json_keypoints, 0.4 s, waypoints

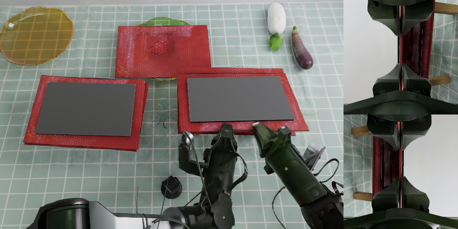R 280 -183 164, 89 38 -26, 28 0 96, 3. L 276 -109 165, 94 -23 -27, -27 0 -96, 3. Camera -8 1 813, 45 2 -89, 1 -100 -2
{"right": {"points": [173.1, -228.8, 195.6, 276.4, -183.3, 153.3, 282.9, -183.3, 175.7]}, "left": {"points": [163.7, -80.9, 197.4, 272.8, -108.6, 154.2, 279.2, -108.6, 176.7]}}

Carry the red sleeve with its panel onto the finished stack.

{"right": {"points": [173.7, -229.0, 197.2, 278.2, -183.2, 158.7, 283.5, -183.4, 178.0]}, "left": {"points": [164.9, -79.9, 198.3, 275.3, -105.5, 157.8, 280.6, -105.5, 177.1]}}
